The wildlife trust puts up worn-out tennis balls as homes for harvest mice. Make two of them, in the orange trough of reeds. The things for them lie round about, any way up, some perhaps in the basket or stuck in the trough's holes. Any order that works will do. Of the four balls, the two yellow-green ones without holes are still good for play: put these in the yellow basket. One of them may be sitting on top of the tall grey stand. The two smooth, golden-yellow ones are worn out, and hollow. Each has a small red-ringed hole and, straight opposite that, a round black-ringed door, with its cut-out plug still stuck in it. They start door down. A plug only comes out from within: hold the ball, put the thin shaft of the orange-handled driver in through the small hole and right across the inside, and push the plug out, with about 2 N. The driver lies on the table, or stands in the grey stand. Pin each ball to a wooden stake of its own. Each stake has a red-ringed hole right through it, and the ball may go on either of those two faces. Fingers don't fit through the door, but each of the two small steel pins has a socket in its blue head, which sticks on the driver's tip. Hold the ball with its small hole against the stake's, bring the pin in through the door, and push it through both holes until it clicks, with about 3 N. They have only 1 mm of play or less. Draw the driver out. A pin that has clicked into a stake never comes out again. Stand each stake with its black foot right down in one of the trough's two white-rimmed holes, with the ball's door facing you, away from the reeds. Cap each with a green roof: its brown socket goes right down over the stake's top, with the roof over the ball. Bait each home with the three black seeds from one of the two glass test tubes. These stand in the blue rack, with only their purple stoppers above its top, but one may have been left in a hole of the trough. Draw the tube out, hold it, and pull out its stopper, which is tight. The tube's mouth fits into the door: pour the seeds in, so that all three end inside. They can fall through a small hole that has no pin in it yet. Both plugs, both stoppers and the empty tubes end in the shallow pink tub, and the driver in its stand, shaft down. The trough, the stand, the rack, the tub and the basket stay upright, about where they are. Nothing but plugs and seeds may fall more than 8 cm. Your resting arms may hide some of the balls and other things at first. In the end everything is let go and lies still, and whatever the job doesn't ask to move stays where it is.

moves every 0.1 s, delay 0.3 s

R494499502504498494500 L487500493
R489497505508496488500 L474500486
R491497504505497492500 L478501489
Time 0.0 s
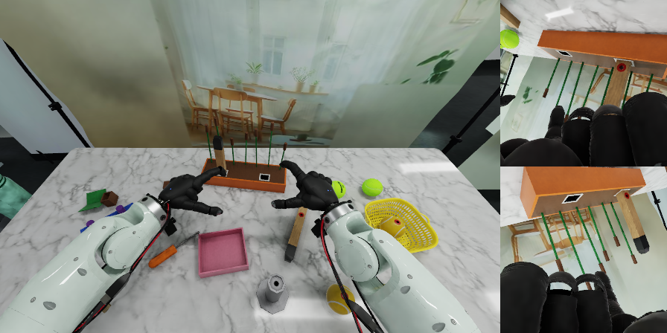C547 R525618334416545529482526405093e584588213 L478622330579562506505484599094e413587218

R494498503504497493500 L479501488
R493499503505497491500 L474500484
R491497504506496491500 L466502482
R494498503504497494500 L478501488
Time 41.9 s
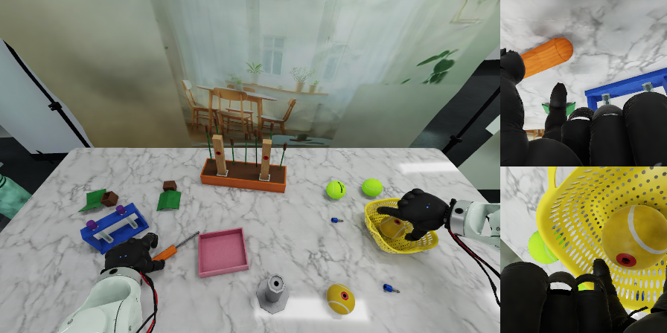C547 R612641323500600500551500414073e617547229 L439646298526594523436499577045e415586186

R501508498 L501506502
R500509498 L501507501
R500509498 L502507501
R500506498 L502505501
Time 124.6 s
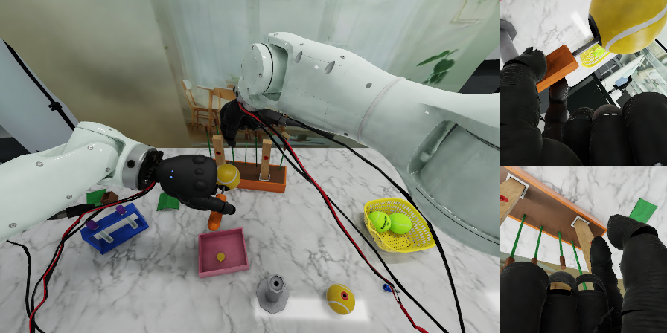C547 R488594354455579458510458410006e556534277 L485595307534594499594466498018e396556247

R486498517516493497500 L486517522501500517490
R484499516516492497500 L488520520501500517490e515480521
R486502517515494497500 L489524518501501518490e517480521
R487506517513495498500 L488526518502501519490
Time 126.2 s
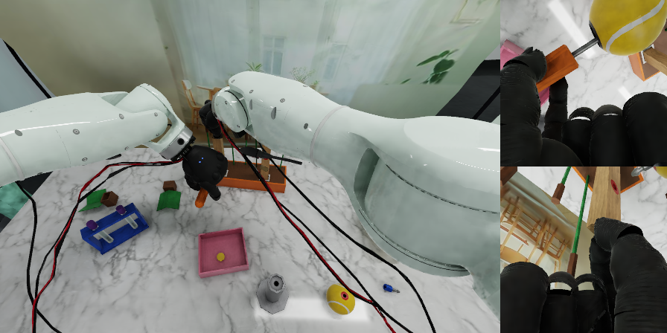C547 R475600370467594491528500404000e543539275 L473614329475597503597525497018e414537269

R501506499 L501500506
R502506498 L501501507e512488507
R502506498 L500501508e513486507
R502506498 L497500510
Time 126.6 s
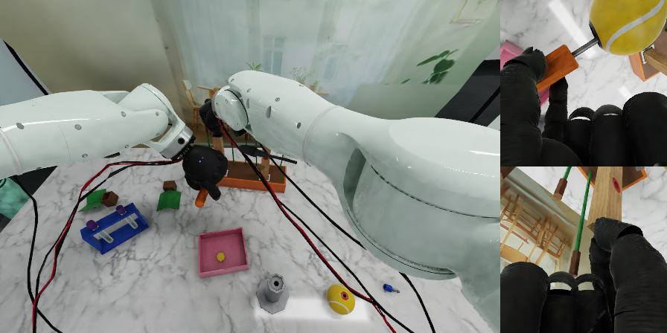C547 R475600371466594491528501404000e540539275 L473614330474596503596526497018e416534270

R501506498 L498500508
R501506498 L499499505
R502506498 L499499503
R502506498 L498499502
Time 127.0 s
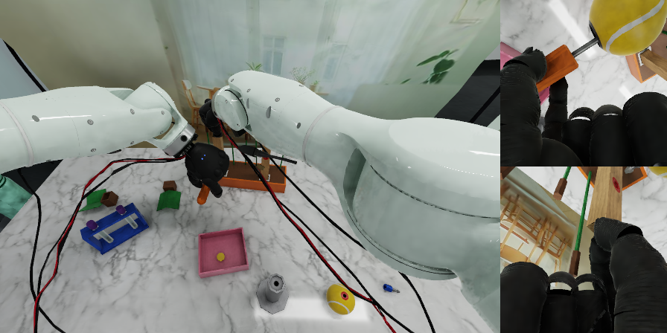C547 R475600371466594491528501404000e540539275 L473614332474596503596526496018e419532272

R502506498 L498499502
R502506498 L498499502
R502506498 L498499502
R502506498
R502506498
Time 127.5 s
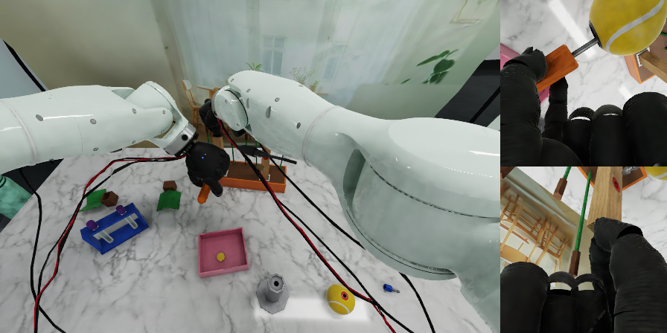C547 R475600371466594491528501404000e540539275 L473614333474596503596526496018e420532273

R502506498
R502506498
R502506498
R502506498 L500502502503500500490
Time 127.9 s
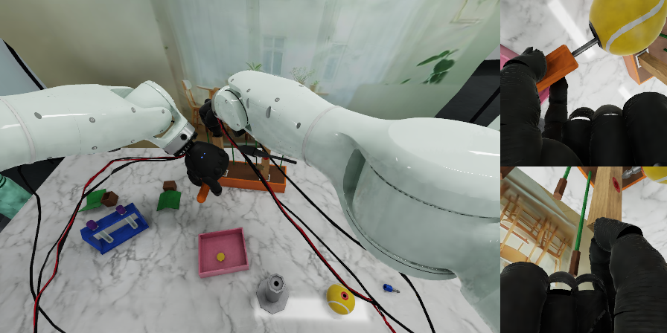C547 R475600371466594491528501404000e540539275 L473614333474596503596526497018e420531273

R502506498 L500504505505499500490
R502506498 L501503501503499499490
R502506498 L501502498
R502506498 Le501496501
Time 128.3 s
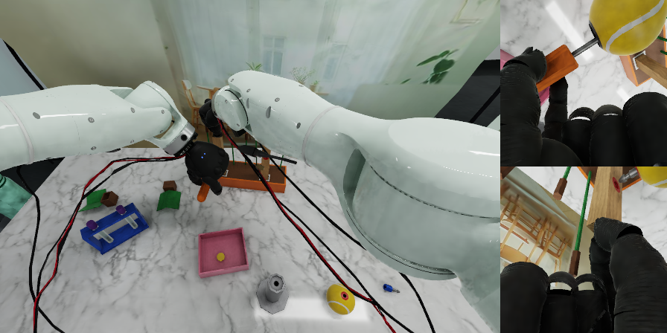C547 R475600371466594491528501404000e540539275 L473614335473596506596527498018e420531273

R502506498 Le502496501
R502506498
R502506498
R502506498
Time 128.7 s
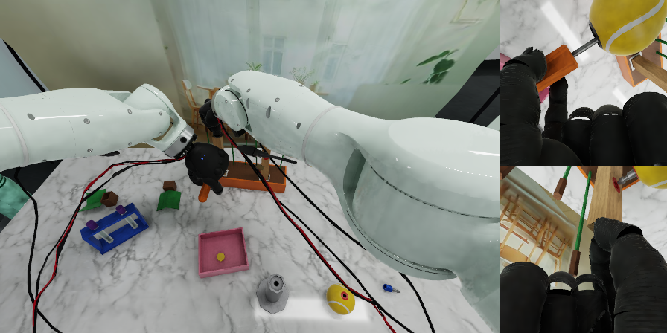C547 R475600371466594491528501404000e540539275 L473615335475596507597526500018e419531272

R502506498
R502506498
R502506498
R502506498
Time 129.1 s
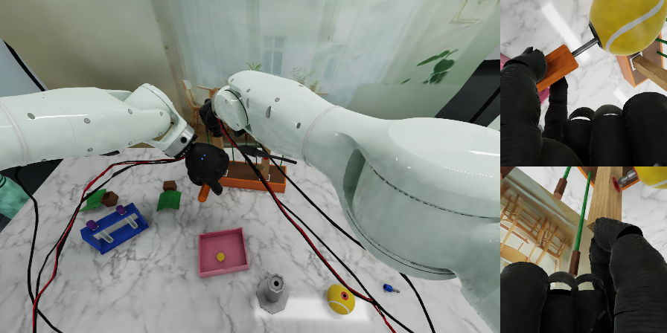C547 R475600371466594491528501404000e540539275 L473615335474596508597526499018e419530272

R502506498
R502506498 L499499501
R502506498 L498499502500500501490
R502506498 L498500503
R502506498 L499500503
R502506498 L499500503e506494503
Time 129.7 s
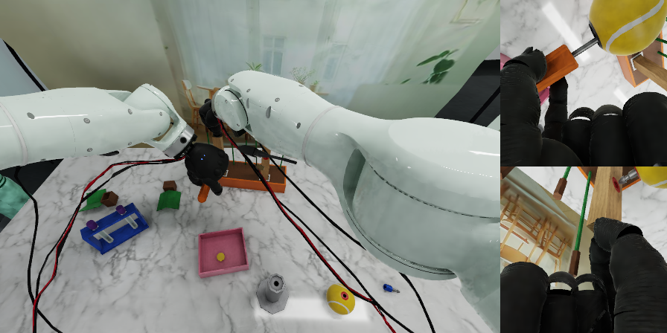C547 R475600371466594491528501404000e540539275 L473615335474596508597526499018e419530272

R502506498 L499500503e506493503
R502506498 L497500504
R502506498 L498500504
R502506498 L499500504
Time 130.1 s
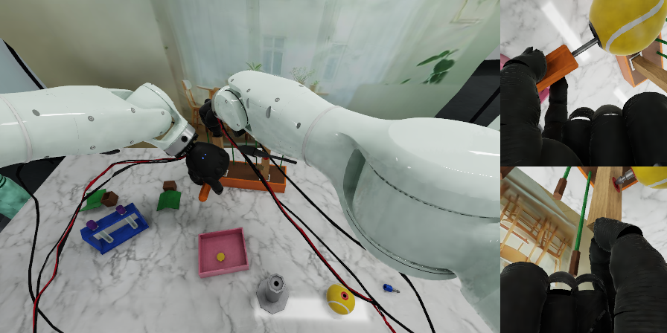C547 R475600371466594491528501404000e540539275 L473615335474596507597526499018e420529273

R502506498 L499501504
R502506498 L500501503
R502506498 L501500502e506495502
R502506498 Le505494502
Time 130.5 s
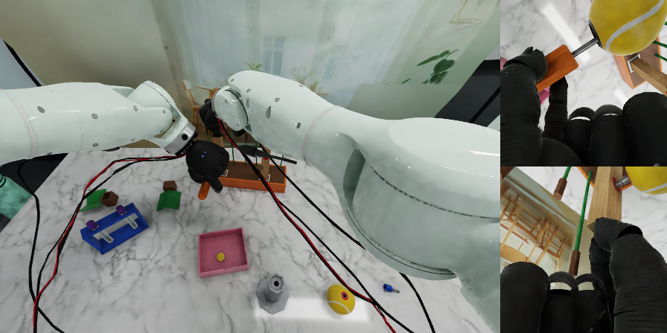C547 R475600371466594491528501404000e540539275 L473615337474596507596527499018e422528274

R502506498 L498499502
R502506498 L499499502
R502506498
R502506498
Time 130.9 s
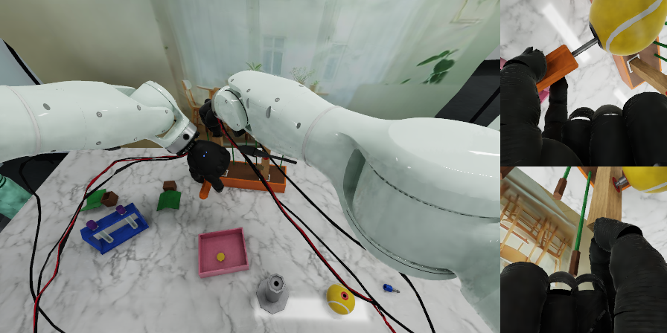C547 R475600371466594491528501404000e540539275 L473615337474596507596527499018e424527274

R502506498
R502506498
R502506498
R502506498
R502506498
R502506498
R502506498 L499501501
R502506498 L498501501
R502506498 L499501502
R502506498 L500501503
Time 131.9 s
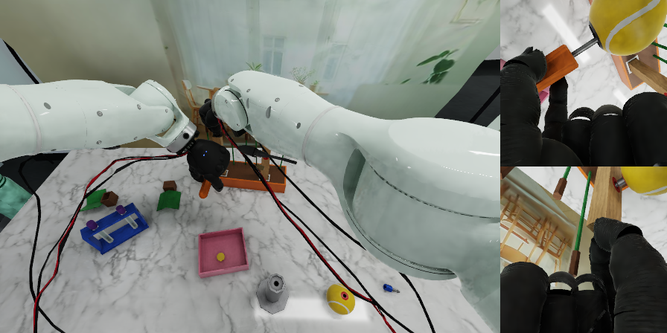C547 R475600371466594491528501404000e540539275 L473615338473596507596527499018e424527274

R502506498 L500501503
R502506498 L500501502
R502506498 L500501502
R502506498 L500501503e507496502
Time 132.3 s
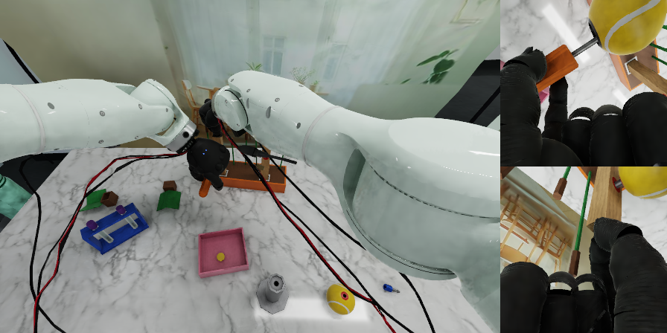C547 R475600371466594491528501404000e540539275 L473615338474596507596527499018e425528275

R502506499 L500501503e508496502
R502506499 L498501504
R502506498 L499501503
R502506498 L499501503
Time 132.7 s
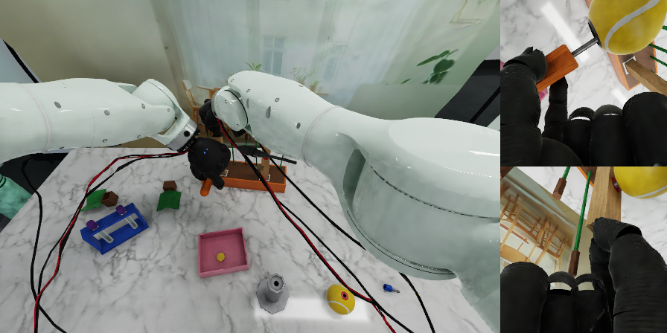C547 R475600371466594491528501404000e540539275 L474615339474596507597526499018e427527275

R503506498 L499501503
R503506498 L499501504
R502506498 L500501504
R502506498 L500500504
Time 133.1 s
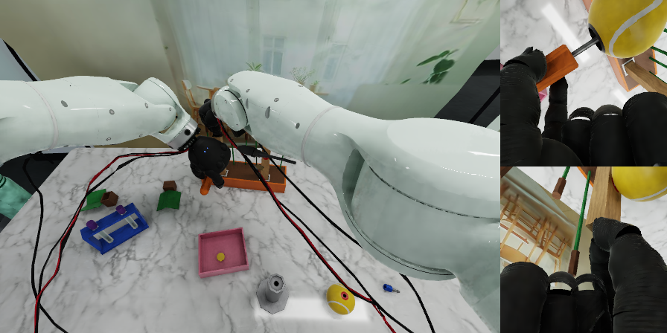C547 R475600371466594491528501404000e539539274 L474615340474596507596526499018e429527276

R502506498 L500500503
R501506498 L499500503
R501506497 L499500502
R501506497 L499500502
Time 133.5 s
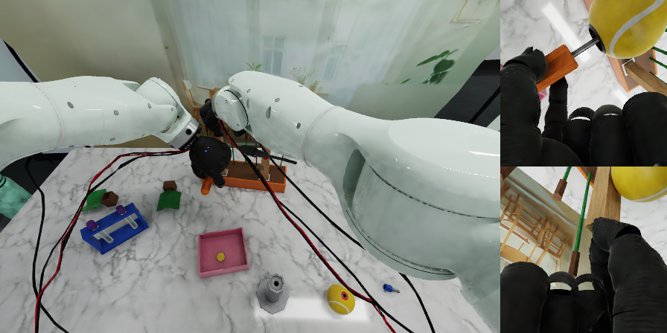C547 R475600371466594491527501404000e540539275 L474615341474596507596527499018e430528276

R501506497 L500500502
R501506497 L500499502
R501506497 L499499502
R501506497 L499500502
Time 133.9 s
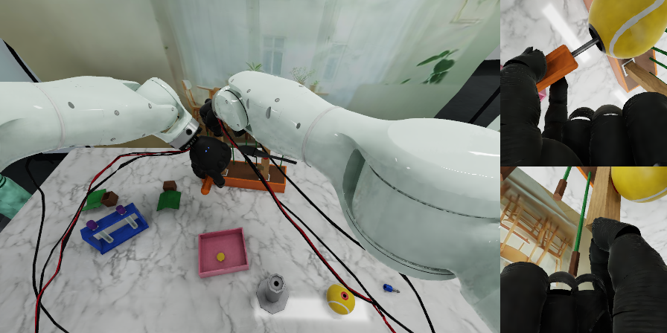C547 R475600371466594491527501404000e539539275 L474615341473596507596527499018e430528276

R501506497 L499499496
R501506497 L498499489500501500490
R501506497 L498498483498502499490
R501506498 L500499479498502498490
R501506498 L499499476
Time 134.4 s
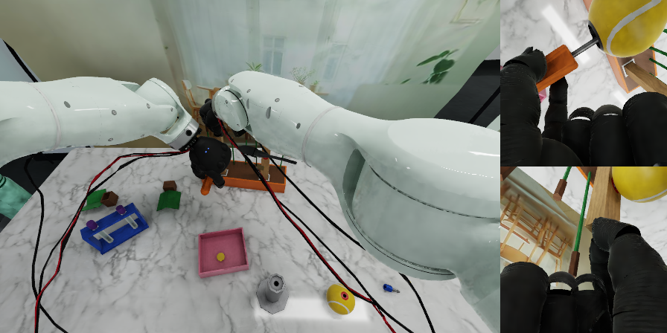C547 R475600371466594491527501404000e539539274 L474615340473596508596527499018e428527275

R502506497 L498499476
R502506497 L498499480
R500502497500499499500 L498499483500499500490
R498500497500498500500 L498500485501498501490e488489494
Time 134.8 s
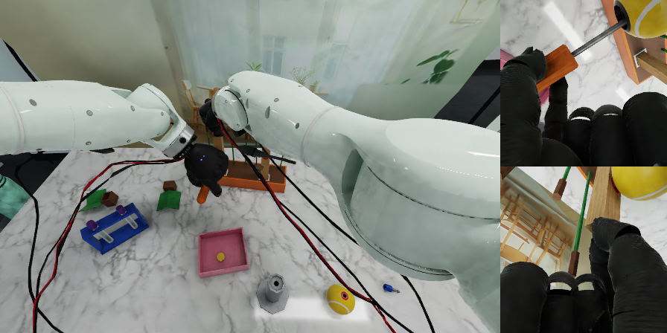C547 R475600371466594491527501404000e539539274 L473615332474596507597526497018e421524273

R498498497 L498500487e491490496
R500496499 L498501492
R501493500 L499501497
R501490501500501500500
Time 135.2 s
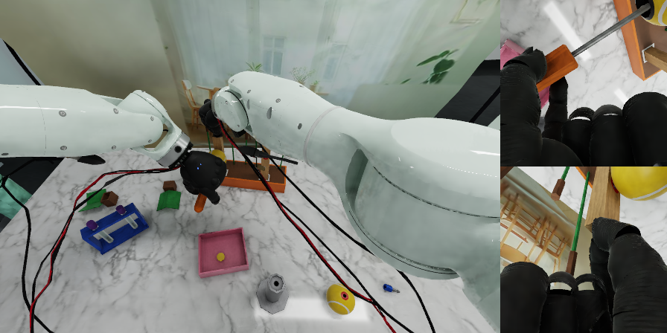C547 R475600371467594491529501404000e540539275 L472614326474596507596526499018e415521271

R501489502
R500490502 L500501498
R500493502 L500501498
R499495501
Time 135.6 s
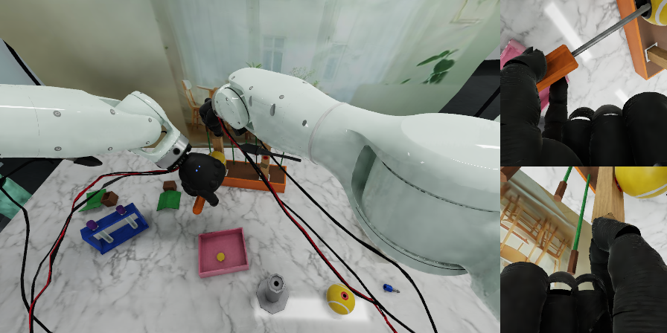C547 R476599370467594490529500404000e542538275 L471614326473596508596527499018e414520270

R499497500
R499497501
R499497501
R499497501
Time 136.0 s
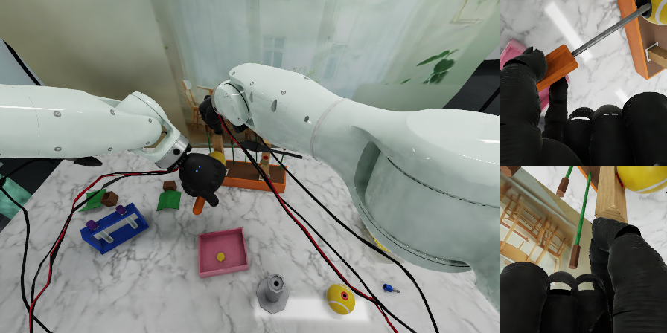C547 R476597370467594490529500404000e543537275 L471614325473596507596527499018e414520270

R499498500
hold
hold
hold
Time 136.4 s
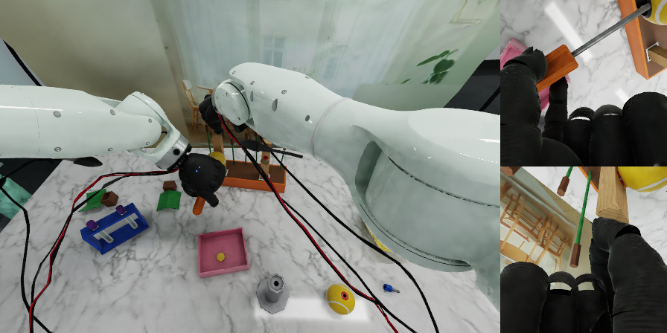C547 R476597370467594491528500404000e543537276 L471614325473596507596527499018e414520270

hold
R506492494 L498499488
R512485488499500501500 L496499475
R518492481499500502500 L497499482
R521503476499499503500 L500499495
R522510472498498503500 L500499501
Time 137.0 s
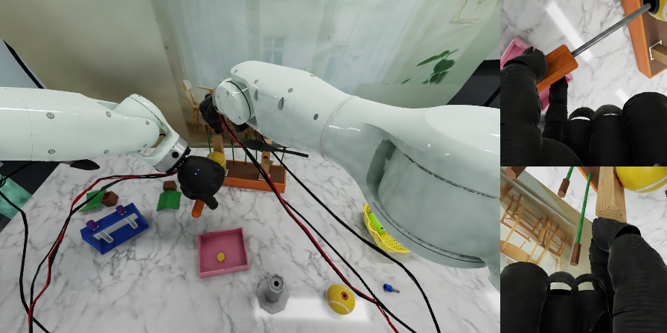C547 R478595369467594490528500404000e548537276 L471615322473596507596527499018e412519269

R523511472498499503514 L500499501
R522512472499499503508
R522513472499499503500
R513509482
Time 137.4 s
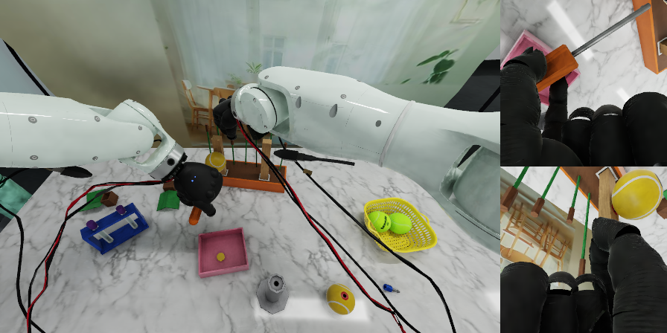C547 R487595360463592489528500404001e567537275 L470615319474596507596527499018e409518268

R513509483499499502513
R518511478499499503513
R526515474498499502506
R514510483
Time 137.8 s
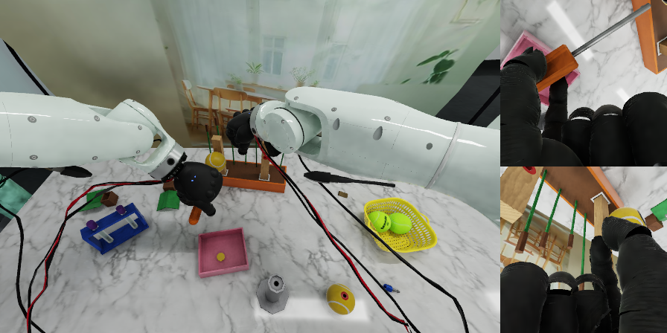C547 R494599352459591488529500404008e580540270 L470614319473596507596527499018e409518268

R513509483499499502515e517508487
R518511477499499503515e524509481
R525515473498500503507
R514509483
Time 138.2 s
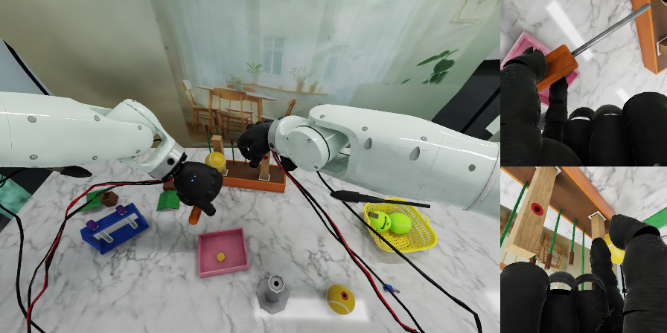C547 R502602344457589486529500404019e590541265 L470614319473596507596527499018e409518268

R514509483499499501514
R518510477499499502514
R525515473498499502507
R514510482
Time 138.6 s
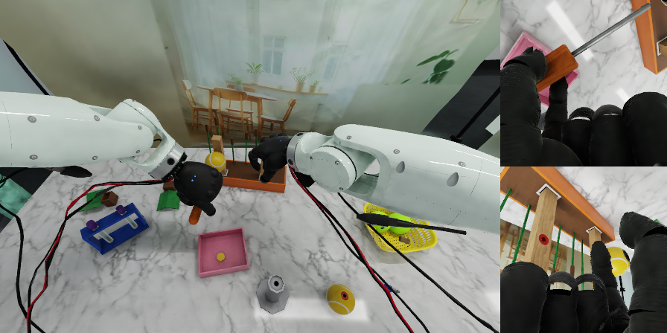C547 R509606336453587485530500404031e599543258 L470614319473596507596527499018e409518268

R514510483499500502515
R518510478499499503515
R526516473498499502507 Le502495501
R515510483 Le503495501
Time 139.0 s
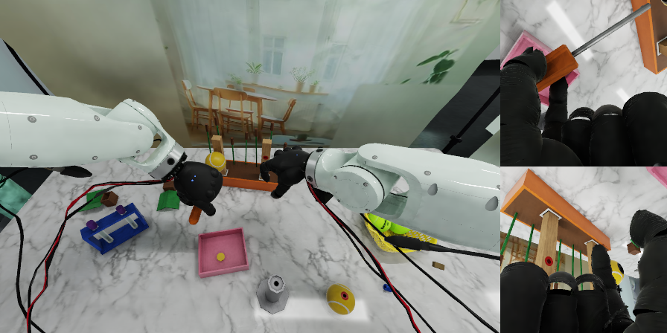C547 R517609329451586484530500405044e606543251 L470614319473596507596527499018e409518268

R514510482498500501514
R518510477499499503514
R525515472498499503506
R515511482
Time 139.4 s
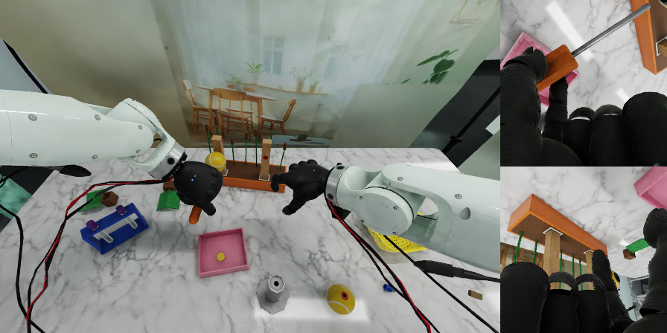C547 R524613321448584483531499405057e612543244 L470614319473596507596527499018e410517268

R514510483499500501514
R518510478499499502514
R525516472497500502507
R515510482
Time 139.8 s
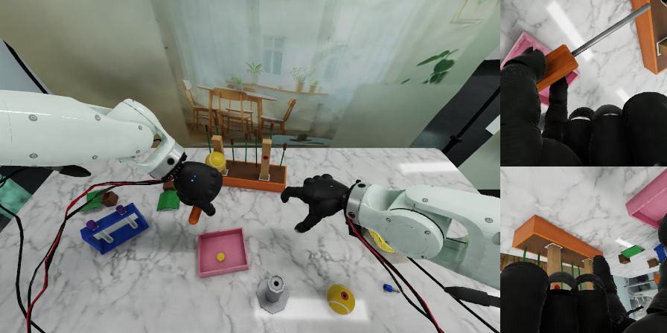C547 R532616313445581481532500405070e616541236 L470614319473596507596527499018e410517268

R515510482499499501505
R519510477499498503505
R526516472498500503500
R516511483
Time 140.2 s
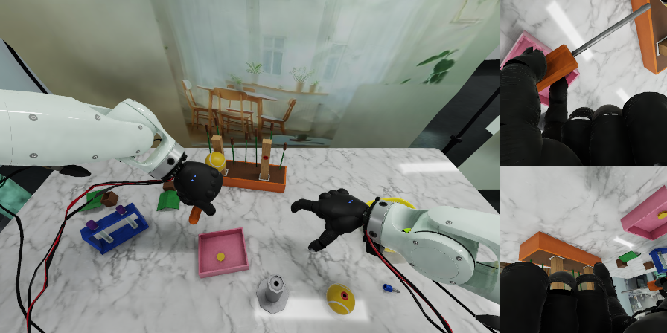C547 R539620306443579480532499405081e620539229 L470614319473596507596527499018e410517268

R515511482498500501500
R519511478498499502500
R526516472497500502500
R516510483
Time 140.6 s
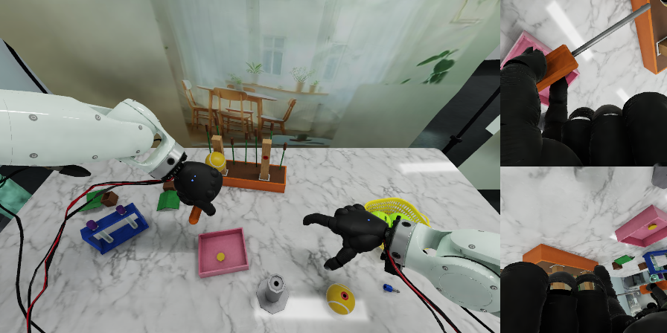C547 R546623298440577479533500405084e622537223 L470614319473596507596527499018e410517268

R516511482498500501500
R519512478499499502500
R523516475498500501500
R516511482
